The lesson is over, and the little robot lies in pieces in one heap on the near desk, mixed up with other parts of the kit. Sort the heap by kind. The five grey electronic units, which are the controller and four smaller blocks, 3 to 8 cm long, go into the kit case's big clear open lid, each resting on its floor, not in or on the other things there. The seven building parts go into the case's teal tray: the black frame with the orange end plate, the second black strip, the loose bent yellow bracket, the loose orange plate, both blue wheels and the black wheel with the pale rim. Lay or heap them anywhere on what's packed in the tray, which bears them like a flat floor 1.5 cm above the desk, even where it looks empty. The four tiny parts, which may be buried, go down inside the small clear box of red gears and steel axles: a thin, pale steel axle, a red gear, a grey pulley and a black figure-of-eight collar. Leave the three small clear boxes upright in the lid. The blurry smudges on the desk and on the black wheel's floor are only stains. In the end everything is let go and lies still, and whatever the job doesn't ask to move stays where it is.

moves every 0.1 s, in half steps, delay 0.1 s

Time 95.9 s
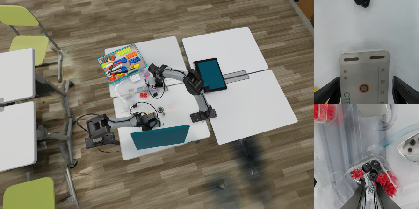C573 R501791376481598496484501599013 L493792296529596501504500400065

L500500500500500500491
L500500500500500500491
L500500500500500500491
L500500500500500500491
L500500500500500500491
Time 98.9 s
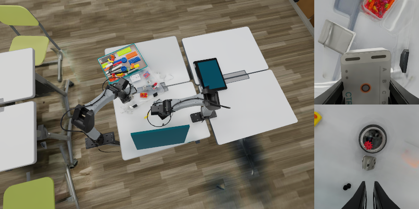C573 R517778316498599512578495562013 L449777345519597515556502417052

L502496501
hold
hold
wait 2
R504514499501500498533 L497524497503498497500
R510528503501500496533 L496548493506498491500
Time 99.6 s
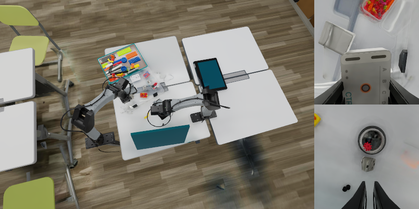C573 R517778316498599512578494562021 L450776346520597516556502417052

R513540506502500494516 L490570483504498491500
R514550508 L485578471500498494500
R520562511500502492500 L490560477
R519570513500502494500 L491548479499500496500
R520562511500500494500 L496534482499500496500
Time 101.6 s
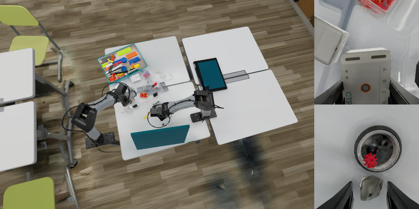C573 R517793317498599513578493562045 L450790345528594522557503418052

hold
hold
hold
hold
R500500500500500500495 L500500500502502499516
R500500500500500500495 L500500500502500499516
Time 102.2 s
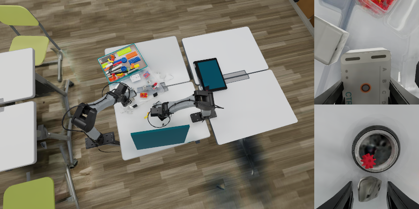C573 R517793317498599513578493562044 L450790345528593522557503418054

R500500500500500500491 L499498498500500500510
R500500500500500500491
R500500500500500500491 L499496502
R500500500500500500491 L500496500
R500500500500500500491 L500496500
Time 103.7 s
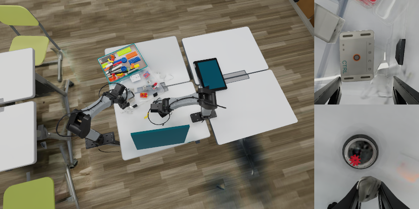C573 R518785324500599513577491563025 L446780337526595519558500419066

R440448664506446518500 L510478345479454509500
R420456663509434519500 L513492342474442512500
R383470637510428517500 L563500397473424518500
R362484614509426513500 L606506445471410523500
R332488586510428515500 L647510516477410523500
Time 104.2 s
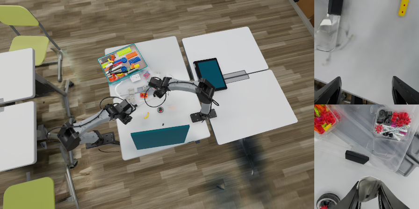C573 R506778359489598518560493579025 L453775306516599504575491434066

R317486565510430517500 L659510557484414521500
R327484543510440517500 L640510572492430516500
R346486527509450513500 L619512567494446513500
R388486508506462510500 L584510549497462510500
R416486496504472509500 L561508535500474506500
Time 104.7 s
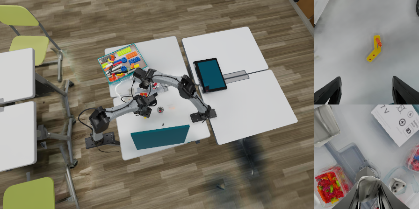C573 R475780375476595520530488595025 L481777315502600494596497473066

R450482485498480508500 L533508517501486504500
R465480483496486507500 L518508509503492503500
R477482479496490507500 L509508504
R478484480496494507500 L509508504
R480486480494494507500 L509508504
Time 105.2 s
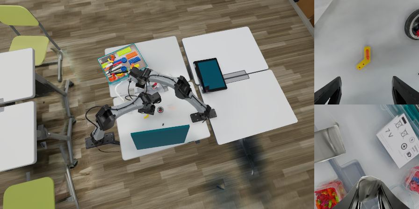C573 R469780376474595520522486596025 L486777317501600494598498482066

R480486480494494507500 L507510504
R482488483496496507500 L503510503
R489494487 L501506504
R496498493 L501502504
L501500504
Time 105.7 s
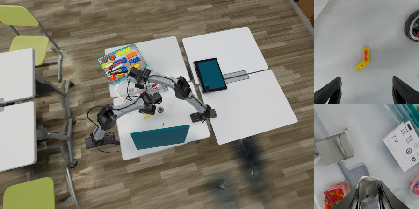C573 R467779374471594517520489597025 L487778317500600494598499482066

hold
hold
hold
hold
hold
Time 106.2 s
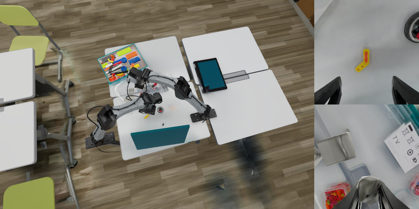C573 R466779373470594517520489597025 L487778318499600495598500482066

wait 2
R511536499498500493500 L495530495498500501495
R518574496495500488500 L490562489497500503495
R518586494495500486500 L484582483495500505491
R516586496495500488500 L477590477491498510491
R513570497496500491500 L480570480494498507491
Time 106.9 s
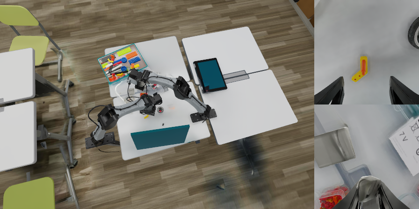C573 R467785373472595516520489597025 L488785318500600496598499482058

R511556499498500493500 L484554483495498505491
R501528502499500498500 L483536485495498503491
R495508505502500501500 L485530488495498503491
R497506503 L490520491498498501491
R497508503 L495512497498498499491
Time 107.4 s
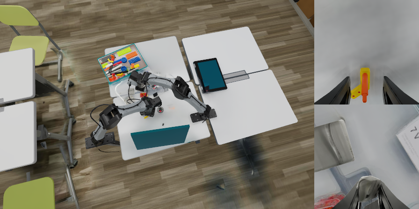C573 R467790373472595516520489597025 L488793317500600496598499482041

R499508504 L493510496498498501492
R501508502 L491510494496500501495
R501508502 L491510494
R501508502 L491508494
R501508502 L491510494
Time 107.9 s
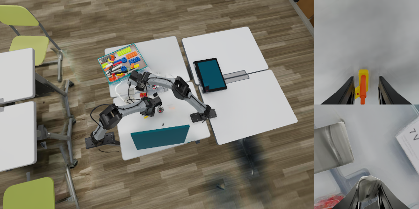C573 R466790373472595516520489597025 L488793318501600496598498483032

R501508502 L491510494
R501508502 L491508494
R499506502 L491508494
L493504496
L497502497
R498496501
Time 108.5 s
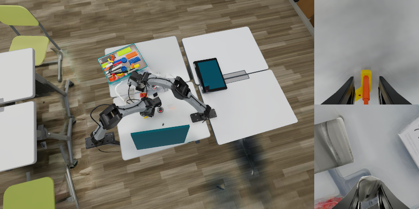C573 R467792373473595516520490597025 L487794317500600495598499483032

R498494501
R498494501
R498494501
R498494501
R498496501
R498494501
R498496501
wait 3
R500500500500500500516 L499502498499498502495
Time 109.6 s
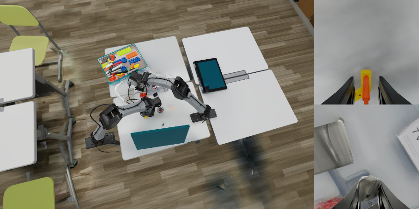C573 R466791373472595516520489597025 L487794317500600495598499482032

R500500500500500500516 L499502498499498502495
R500500500500500500510 L501502498500498500491
L500500500500498500491
L500502500500498500491
L502502501500498500491
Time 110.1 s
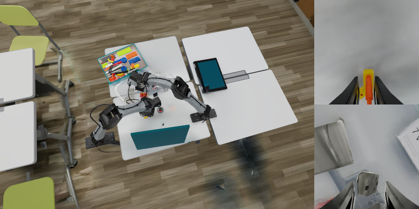C573 R466791373472595516520489597040 L486794317500600495598499482020

L502500501500498500491
L504500501500498500493
L503502503500498500494
L503500503500498500495
L503500503500500500495
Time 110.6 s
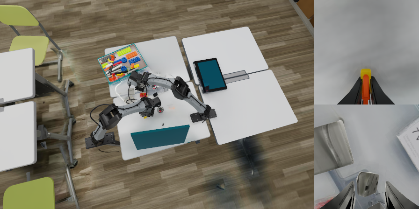C573 R466791373472595516520489597040 L486794317500600495598499482011

L503502503500500500495
R507490496 L513468507503500495506
R515482491499500498500 L521436514506500491500
R520474489 L493404513505500495500
R523466485 L465380514509500498500
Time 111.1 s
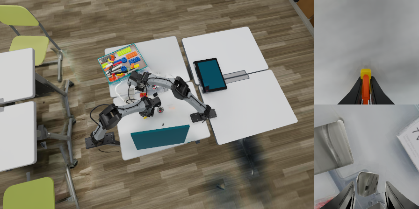C573 R466791373473595516520490597040 L486792316498600493598500483011

R527452478496506499500 L410380518516502494500
R530438471496512501500 L371386534526504486500
R531428469495518505500 L327410535529504491500
R532428465493520504500 L315434536532508498500
R546442450487534501500 L311448535532512502500
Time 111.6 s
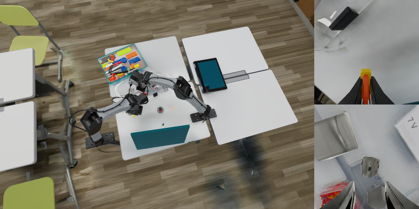C573 R470785371474595515524491597040 L462776315500600495599499485011

R561456435482546499500 L309452534532514504500
R575468419476562496500 L313452550534516505500
R582472410474572495500 L314454562535518507500
R594474395472592495500 L332458594537522510500
R608476382471608492500 L351462618538526514500
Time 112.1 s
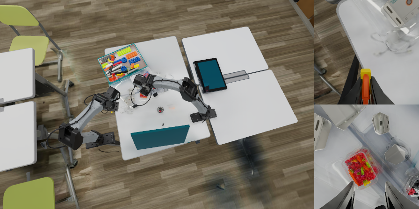C573 R482781358482598510552501586040 L424769324503599511599498489011

R617476372472622490500 L393468647535528516500
R622478369473632487500 L426466671533526517500
R612482383478624488500 L465466687531522515500
R600486396483614487500 L485466690531518515500
R576490425488588491500 L505466692530512512500
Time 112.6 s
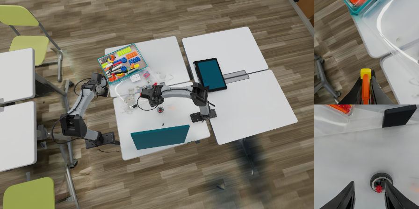C573 R502777333496600504594503534040 L408768356501596530598505480010

R558492447489568493500 L515466692528508512500
R539494471493544496500 L530466690528504512500
R532494482495526495500 L539466690530504512500
R528496487497514495500 L542466670528502512500
R526496488497508497500 L535466648524500511500
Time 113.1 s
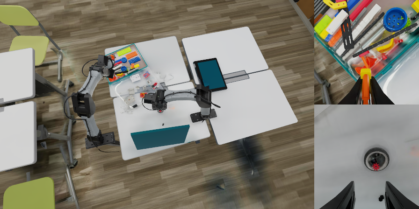C573 R508777326499600501600501502040 L415769396502591542596510475010

R524494488 L518466602518498509500
R524496488 L508464572516498508500
R517494490 L500462539513496507500
R512496495 L498460524513496507500
R507500498 L494464513510496509500
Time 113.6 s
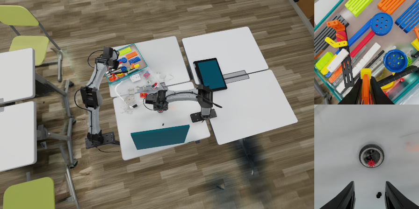C573 R510776325500600500600500499040 L420769412501588548596512475010

R504502499 L496466509508498508500
L496466509508498508500
L497468512509498506500
L497474510507498506500
L497484503505498505500
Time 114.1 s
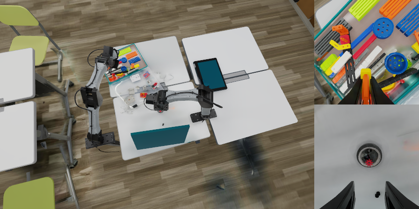C573 R511776324500600499600500499040 L420766414499587550596515476010

L498492501
hold
hold
hold
hold
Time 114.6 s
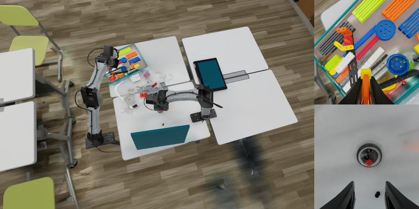C573 R511776324500600499600500499040 L419765414497586551596517477010

R504526501501500498495 L502536492494500498500
R508552500500500494495 L502576486487500501500
R506562500500502494491 L503602480483500502500
R502564501501502496491 L507610481484502500500
R502564501500502494494 L507606483485502500500
R504560501500502492500 L505598483485500500500
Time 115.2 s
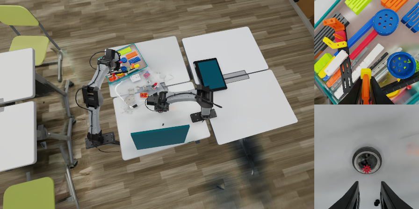C573 R512783324500600499600500499028 L420776413496587548596517476010

R502550501500502494500 L506574487487500501500
R500544500500502494500 L505556489490500499500
R500538500500504494500 L501528498496500499500
R499536502500504494500 L496508507502498499500
R496528501501502498500 L495508503
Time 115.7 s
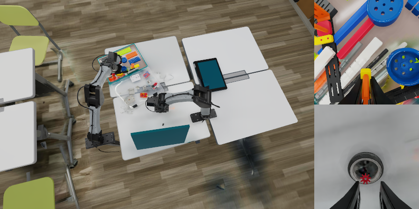C573 R512788324501600499600499498028 L420784413496589546595517475010

R489522501 L496510499
R493520502 L495512497
R493520502 L495512497
R493520502 L495512497
R493520502 L495512497
R493518502 L495512497
R493518502 L495512497
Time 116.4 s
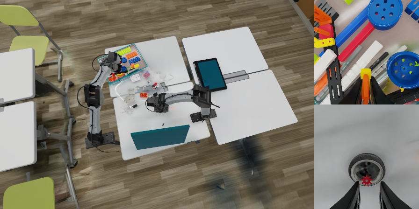C573 R512789324501600499600499498028 L421784414497588547595517476010

R491514502 L495512495
R489504501 L497512495
R489500501 L499510496
R491500502 L500506500
R493502502 L500504500
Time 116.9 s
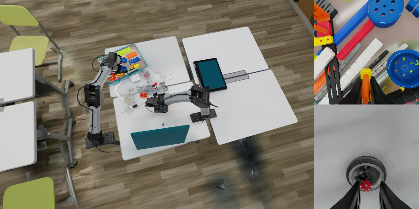C573 R512791324502600499600498498027 L420785413496588547596517476010

hold
hold
hold
hold
R499500502501500502495 L502498501501500498516
R499500502501500502495 L500498500501500498516
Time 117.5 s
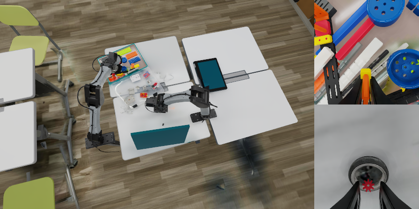C573 R511791324502600499600498497026 L420785413496589546596517476013

R502500501500500500491 L500500500501500498510
R506500502500500500491
R506500500501500498491
R508500500501500498493
R508500500501500498494
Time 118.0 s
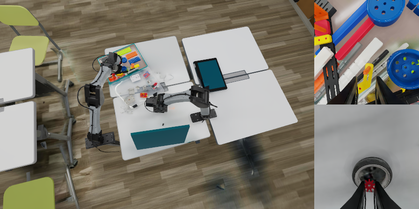C573 R510791324500600499600500497014 L420786413496589546596517476025

R508500500501500498495
R508500500501500498495
R498468501501500502506 L502480486498500499500
R487438503502500509500 L503466472
R488418536503516503500 L508420453
R483402572506530502500 L513368441
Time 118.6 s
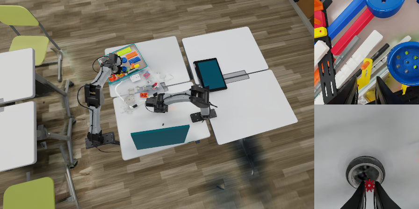C573 R512789324504600499600496497014 L420788410496591542596516476025

R470420629514554502500 L538360411509508496500
R463450672520570501500 L566384377512514495500
R463480693524578496500 L587432345503520495500
R473498696523582492500 L591464336499520496500
R474494677524576494500 L592478340497518495500
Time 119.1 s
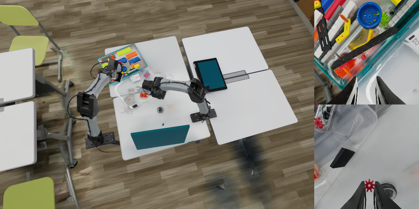C573 R507779353509599504591493459014 L428773385499591540594514469025

R474490659525568498500 L597478346498518493500
R480488613521550499500 L612476358500518492500
R487490579516536500500 L624478367501516490500
R493490542512520501500 L637484381499516489500
R494490523508510502500 L641490388498512491500
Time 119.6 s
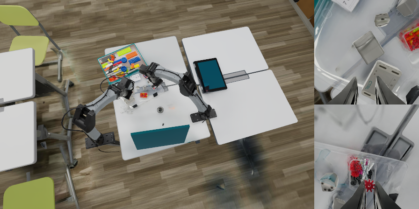C573 R504779378516598511570497428014 L451774352509594534588509452025

R498492516506506502500 L646494400498510491500
R496492514503504503500 L650500409498510493500
R499494512 L660504429498508493500
R497494512 L668502437498510493500
R496494509 L656498450500508492500
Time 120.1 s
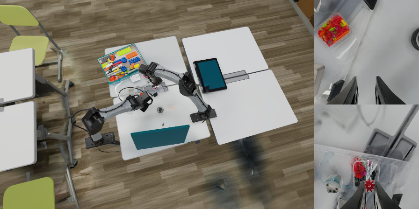C573 R504779379516598512568498427014 L484777331517595527580502440025

R498496506 L640494456502508492500
R503500505 L598490472502504494500
R504500501 L569488483503502495500
L539484494
L523484500
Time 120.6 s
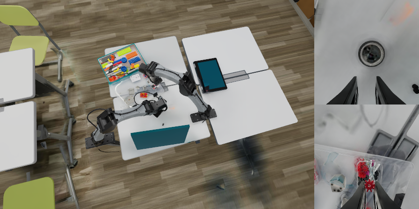C573 R503778380515598513567500426014 L505780323522595524577499436025

L516484500
L515484500
L515484500
L515484500
L512488501
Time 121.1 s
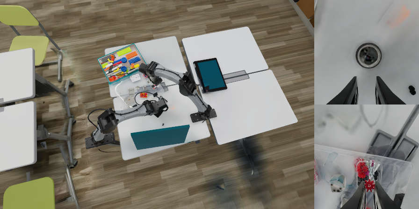C573 R503778380515598513567499426014 L507779323522594525577498436025

L506494502
hold
hold
hold
hold
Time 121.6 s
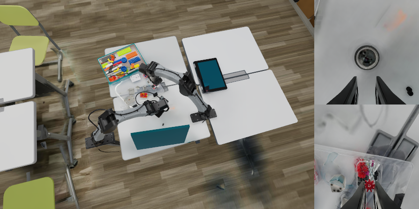C573 R503778380515598513567499426014 L508778323522594526577499436025

hold
R507528498499502496500 L499514504498502501540
R514556495498502493500 L496530507497504505540
R518576494496504491500 L501540513495508505523
R519582493494504490500 L506542516495514503505
R514564495495504495500 L514544518496516499500
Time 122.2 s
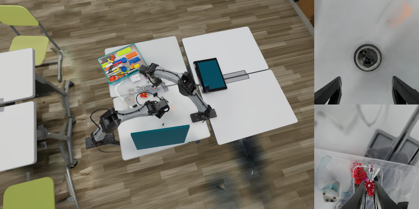C573 R504785379517598512567498426014 L508782323519595525576502435067

R511546497 L516550525495514497500
R501522502501502502500 L511546521495510497500
R493506504503502505500 L507540519495508497500
R498504501 L507524514495506497500
L505516512497504497500
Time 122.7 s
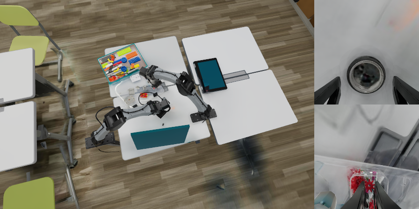C573 R504790380517598513566498425014 L510792326520595523571502430068

L506508510497502495500
L509498506498502493500
L507496506498502493500
L505498505497502495500
R503502497 L503498505497502495500
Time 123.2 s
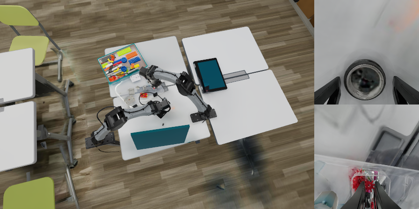C573 R503790380516598513566499425014 L511793326521595523571502429068

L503498505497502495500
L503498505497502495500
L503498505497502495500
L499498504
R498496499 L497498503
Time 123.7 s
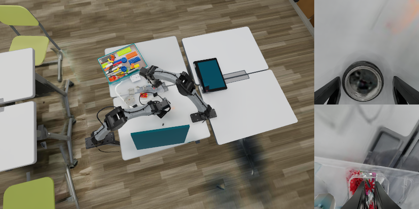C573 R504791380517598513566498424014 L512793326522595522570500429068

R500496500 L497500503
R500496500
R500496500
R498494501
R498494501
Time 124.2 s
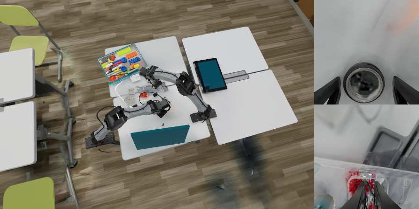C573 R504791380517598512565498424014 L512793327523595521570499429068

R498494501 L496500501
R498494501 L496500499
R498494501
R498494501
R498494501
R498496501
R498494501
R498494501 L500496500
R498496501 L500496500
R498496501501500502514 L500496500500500500495
R498496501499500502509 L502496501501500498495
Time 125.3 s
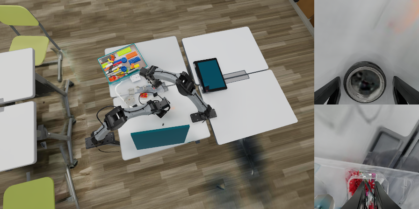C573 R504791380517598512565498424016 L511793326523595521570499429067

R498496499 L502496501501500498491
L500496500500500500491
L500496500500500500491
L500496500500500500491
L500496500500500500491
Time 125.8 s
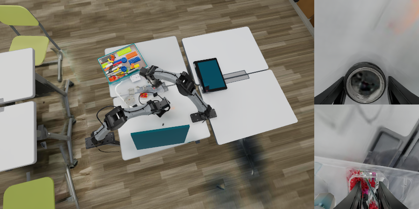C573 R504791380517598513565499424023 L511793327523595521570499429053

L500496500500500500491
L500496500500500500491
L500496500500500500495
L500496500500500500495
R492468506503500505500 L509460506502500494495
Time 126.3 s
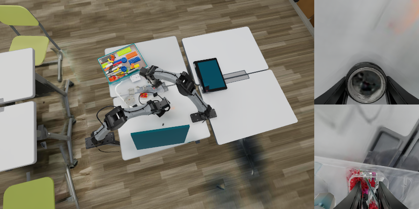C573 R504791380516598513565499424023 L511793327523595521570499429050

R485434510506500508500 L518424511504500491506
R523424483501494504500 L494404523506498491500
R561428456494488500500 L468392535511498490500
R613456418486480496500 L417412563517496490500
R641486397483472495500 L375444581521494491500
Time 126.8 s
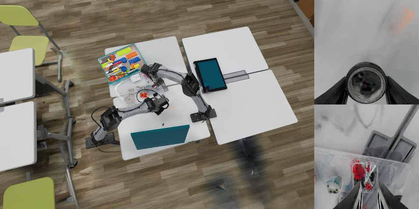C573 R508777377512598514567503426023 L507780329524594523571499430050

R648506380480464497500 L347478592522494495500
R644508371478460498500 L341492592523494498500
R606512348477456502500 L352494599525498498500
R570518330476452504500 L362490606526500496500
R512526313476450506500 L388494627526500495500
